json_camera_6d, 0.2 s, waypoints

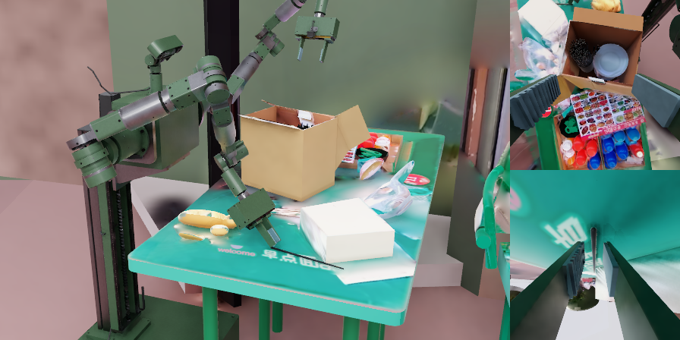R 55 209 1808, 56 82 -8, 53 -29 80, 21. L 207 -417 2256, -20 98 -6, -87 -16 46, 86. Camera 847, 0 -94 -34
{"right": {"position": [0.055, 0.209, 1.808], "rotation": [-0.631, 0.492, 0.600, 0.535, -0.285, 0.795], "gripper": 0.021}, "left": {"position": [0.207, -0.417, 2.256], "rotation": [-0.444, -0.144, -0.884, -0.872, -0.156, 0.464], "gripper": 0.086}}

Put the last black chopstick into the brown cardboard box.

{"right": {"position": [0.055, 0.220, 1.812], "rotation": [-0.629, 0.495, 0.599, 0.533, -0.285, 0.796], "gripper": 0.021}, "left": {"position": [0.207, -0.417, 2.256], "rotation": [-0.445, -0.144, -0.884, -0.872, -0.156, 0.464], "gripper": 0.086}}
